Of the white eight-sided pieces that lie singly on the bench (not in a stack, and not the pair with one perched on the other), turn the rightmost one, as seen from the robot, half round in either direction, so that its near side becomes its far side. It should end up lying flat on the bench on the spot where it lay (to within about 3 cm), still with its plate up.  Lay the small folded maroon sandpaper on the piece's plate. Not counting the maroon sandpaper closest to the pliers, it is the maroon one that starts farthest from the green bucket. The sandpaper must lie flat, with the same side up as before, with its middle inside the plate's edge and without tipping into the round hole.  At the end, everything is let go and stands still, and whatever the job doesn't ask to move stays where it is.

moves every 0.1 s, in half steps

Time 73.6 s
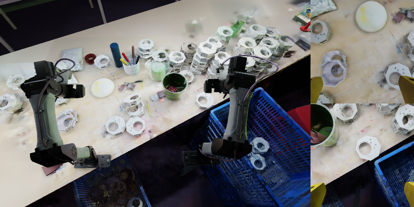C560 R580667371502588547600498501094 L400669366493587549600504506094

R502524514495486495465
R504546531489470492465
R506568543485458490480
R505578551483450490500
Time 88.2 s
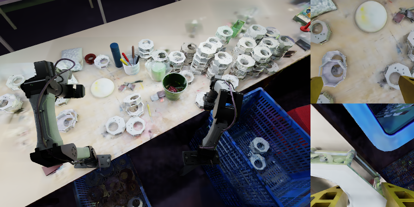C560 R587738385497600500482499402038 L400669366493587549600504506094

R502506498
R502502498
hold
hold
R502500498500500500522
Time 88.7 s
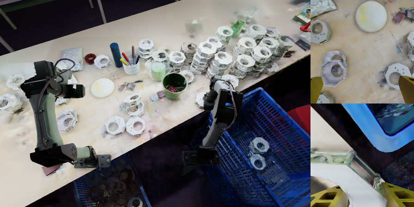C560 R588739385497600499482499402042 L400669366493587549600504506094

R502500498500500500522
R502500498500500500514
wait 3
R500472498
R500444498
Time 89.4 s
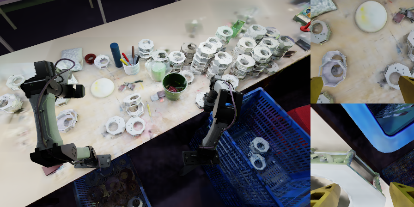C560 R588738385498600499482498402059 L400669366493587549600504506094

R500414500
R501386504
R500404500
R497434490
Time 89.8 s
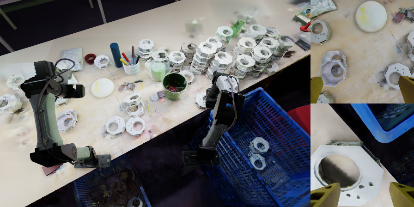C560 R588728387498600500482500402059 L400669366493587549600504506094

R496464483
R496476487
R499478494
R498478498
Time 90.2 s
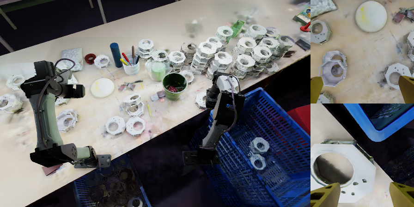C560 R588727385497600497482497402059 L400669366493587549600504506094

R500478500
R499480504
R501484504
R499494504
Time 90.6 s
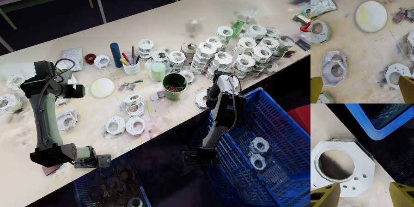C560 R588724385498600499482499402059 L400669366493587549600504506094

hold
hold
hold
R500504500500490500507 L513518520498508502476
